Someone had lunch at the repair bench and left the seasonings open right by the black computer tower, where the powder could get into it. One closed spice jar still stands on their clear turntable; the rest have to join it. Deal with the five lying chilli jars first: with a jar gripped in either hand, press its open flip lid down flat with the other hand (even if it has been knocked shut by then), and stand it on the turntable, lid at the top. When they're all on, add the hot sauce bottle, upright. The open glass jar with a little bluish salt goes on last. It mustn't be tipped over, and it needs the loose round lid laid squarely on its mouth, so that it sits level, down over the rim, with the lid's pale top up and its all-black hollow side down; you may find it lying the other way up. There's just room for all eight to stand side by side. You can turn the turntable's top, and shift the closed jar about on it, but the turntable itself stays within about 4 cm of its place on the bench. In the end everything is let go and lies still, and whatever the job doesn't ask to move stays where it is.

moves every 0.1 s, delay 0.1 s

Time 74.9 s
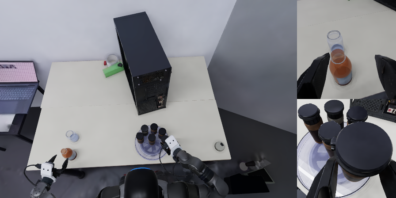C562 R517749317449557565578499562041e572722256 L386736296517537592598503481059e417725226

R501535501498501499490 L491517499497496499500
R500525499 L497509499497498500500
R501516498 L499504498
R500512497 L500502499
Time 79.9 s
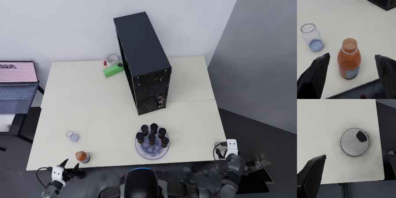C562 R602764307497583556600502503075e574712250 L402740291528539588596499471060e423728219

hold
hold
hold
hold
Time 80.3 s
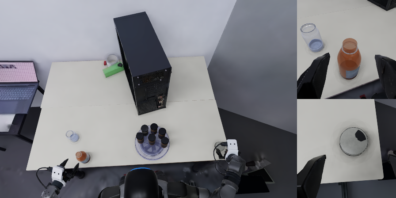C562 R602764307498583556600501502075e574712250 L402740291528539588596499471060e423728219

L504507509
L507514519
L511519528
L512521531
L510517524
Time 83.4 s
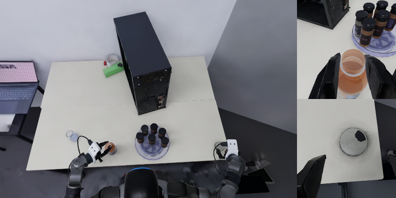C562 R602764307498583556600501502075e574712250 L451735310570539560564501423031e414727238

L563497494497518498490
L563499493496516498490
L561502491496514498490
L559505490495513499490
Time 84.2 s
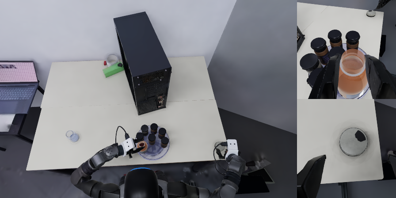C562 R602764307498583556600501502075e574712250 L495731308588537531533501406031e418728271

L538509494497505502490
L526506496498503502490
L512504499
L507500499
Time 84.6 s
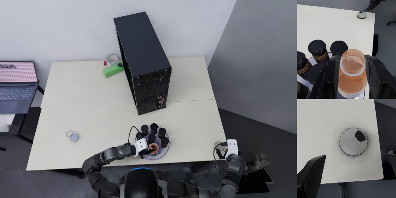C562 R602764307498583556600501502075e574712250 L508733306589539525527498404031e427731281

L503499500
L503497500
L503497500
L503497500
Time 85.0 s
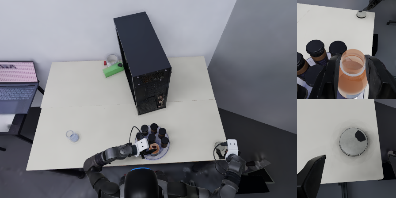C562 R602764307498583556600501502075e574712250 L509734306589539524527498404031e428731282

L502498499
L501498499
L501499500
hold
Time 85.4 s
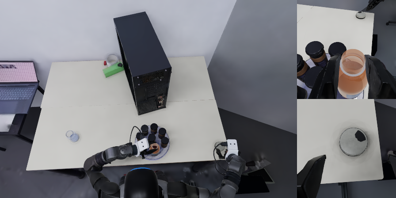C562 R602764307498583556600501502075e574712250 L509734306589539524527498404031e429731283

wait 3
L503502502
L507505502
L510514504
L510523505
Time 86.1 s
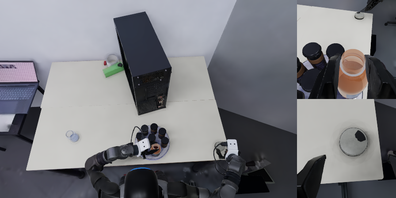C562 R602764307498583556600501502075e574712250 L511734306589539523526497403031e430732283

L507525505501500501490
L504523503
L501515502
L501510500
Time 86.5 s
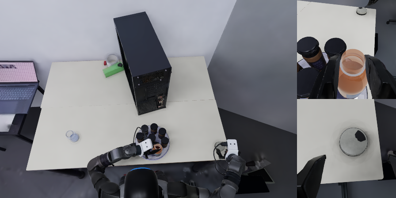C562 R602764307498583556600501502075e574712250 L513742307589540523526498404031e432735281

L501504500
L500502499
hold
hold
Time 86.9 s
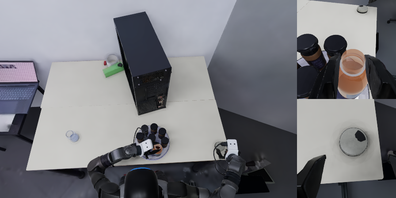C562 R602764307498583556600501502075e574712250 L514744308589540523526498404031e432736281

L500502499
L500503499
L500502499500500500515
L500501499500500500515
L500501499500500501512
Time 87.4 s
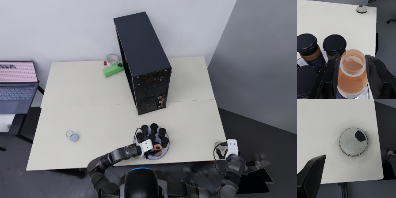C562 R602764307498583556600501502075e574712250 L514744307589539523526498403038e431736280

hold
L499502499
hold
hold
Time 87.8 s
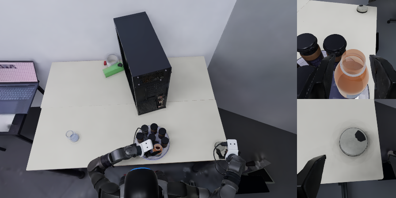C562 R602764307498583556600501502075e574712250 L514745307589540523526499403045e431736280

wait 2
L496499499
L491496498
L480487495
L471479492
L455476496499496499500
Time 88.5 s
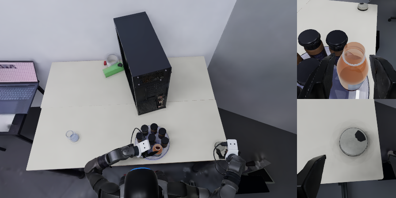C562 R602764307498583556600501502075e574712250 L510744307588541524526500404045e429735279

L445475501498493500500
L436483510498488501500
L435489517499486500500
L432496522500483500500
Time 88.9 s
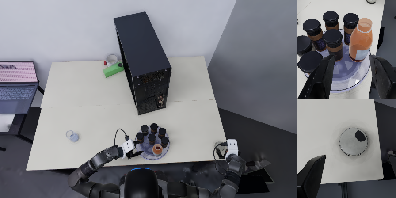C562 R602764307498583556600501502075e574712250 L487739307583546531537495407045e415725264

L430498528502481502500
L427499528504479503507
L425500526505478504507
L422503521506475504509
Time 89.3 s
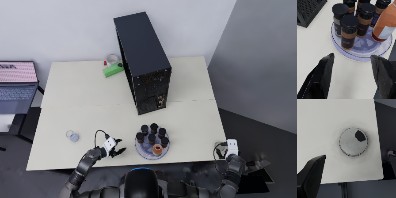C562 R602764307498583556600501502075e574712250 L466742312575549544555492417048e410719250

L420503518507474505506
L419505513506471505509
L418506511506470505507
L417507509505468503509
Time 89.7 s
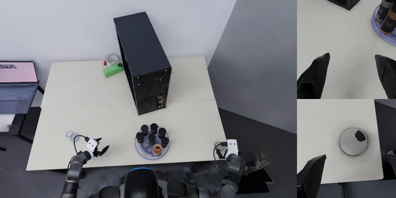C562 R602764307498583556600501502075e574712250 L439746316555550566578497438060e412721239

L416508509504466502506
L416509508503464501506
L416509507502462500500
L422514507502465499500
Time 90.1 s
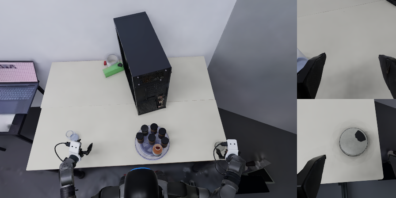C562 R602764307498583556600501502075e574712250 L407750320520547586598499478070e414726236

L428521507501468499500
L451525505500479500500
L470524502498488501500
L486515499498495502500
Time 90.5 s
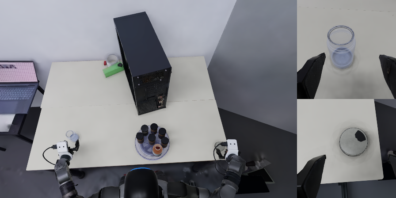C562 R602764307498583556600501502075e574712250 L386757323492544589599497511071e415731241

L492506499499498502500
L496501498
L497499499
L497498499
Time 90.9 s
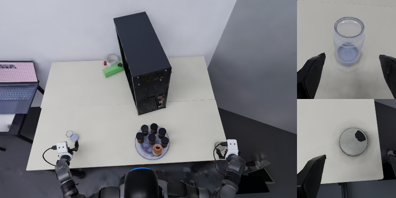C562 R602764307498583556600501502075e574712250 L384760323489545588599497514071e415732243

L497499499
L498499499
L498499499
hold
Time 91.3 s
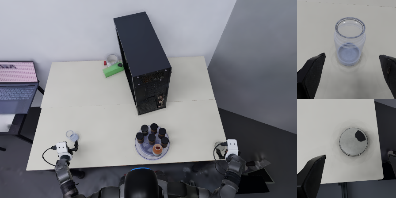C562 R602764307498583556600501502075e574712250 L383760323489545588599498514071e415732243

hold
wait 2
R500504502 L499506509
R500509505 L497513518
R501520511 L496522527
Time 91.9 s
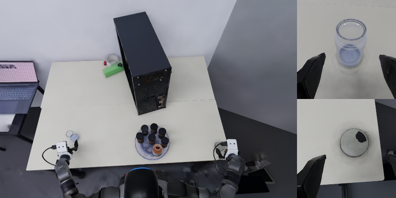C562 R602764308497582557600502502075e574713251 L383759325488544589599499514071e415732245

R503531513 L496530528
R504533511 L497526521497499500500
R505532506496500498500 L498521512496500501500
R505522501496500498500 L500513504497500501500
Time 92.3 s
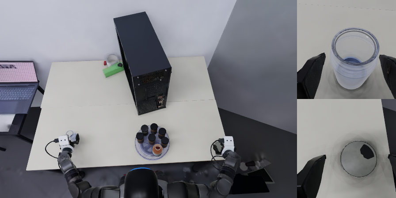C562 R602773315497581559600503501075e573720257 L381765334487544589599498515071e417735257

R504514500497500499500 L502507502
R502507498 L504504501
R500504499 L505503502
R500502499 L505502503
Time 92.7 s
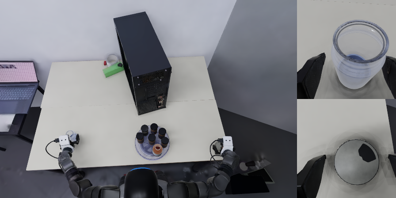C562 R603777315498582557600502500075e572723261 L380767335487545588599499516071e417735259

L505502502
L503502502
L502500502
hold
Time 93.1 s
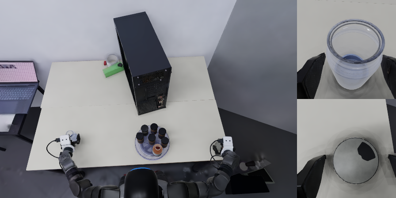C562 R603778315498583556600502501075e571723261 L381768335487545588599499515071e417735259

hold
hold
hold
R500499500500499499460 L500500500500500499460
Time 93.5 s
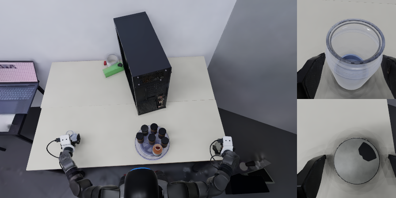C562 R603778315498583556600502501075e571723261 L381768335487546588599499515071e417735259

R500499500500499499460 L500500500500500499460
R500499500500500500460 L500500500500500500460
R501499500500501500460 L500500500500500500460
R501499499500501500460 L500500500500500500460
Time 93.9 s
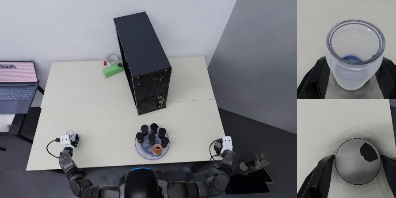C562 R602778315497583556600502502055e571723261 L381768335488545588599499515052e417735259

R501499500500500500460 L500500500500501500460
R500495500 L500496499
R500491500 L501492499
R487480503501496501490 L512484495500507500490
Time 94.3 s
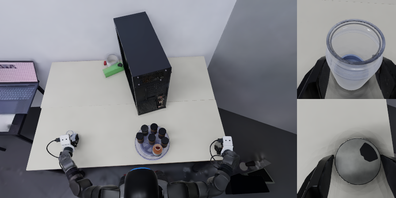C562 R603777315498583555600501502055e572722260 L382768335488546588599499514052e417735258

R476468509503493502490 L522475492501512500490
R454464516504486504490 L538476488502521500490
R438465522506482507490 L550481487503527499490
R428471524507478509490 L554488484504530498490
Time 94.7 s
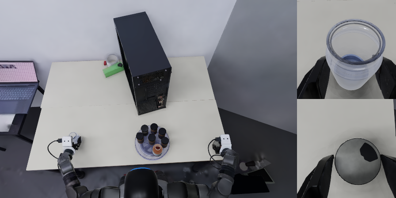C562 R594768316491583555599502512055e573716256 L391765330503549587600499496052e415733251

R426474524507477509490 L554489484505530499490
R426475521507476509490 L553490483505530499490
R427476516505475508490 L552491482504530500490
R428472512506473508490 L552493480503531500490
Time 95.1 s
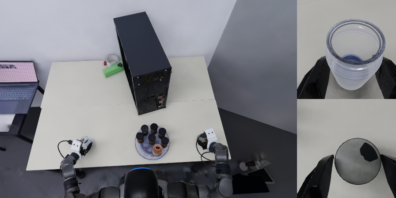C562 R569759322468577554591510540055e574712256 L411764323536547580592497461052e415732244

R429471507505472508490 L552496478502531501490
R432468501505471508490 L552497477502531501490
R434464498506470508490 L552497476502531501490
R437463492506469509490 L551496476501531500490
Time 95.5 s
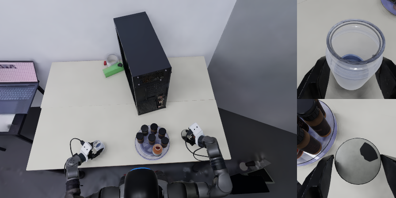C562 R546747325444570545571512570055e573710261 L431763315564546562570498429052e415731243

R438462489506468509490 L551496476501531500490
R436470485506469508490 L551498476501531500490
R433480483506470506490 L551502475501531500490
R431497479504472504490 L539509480501524500490
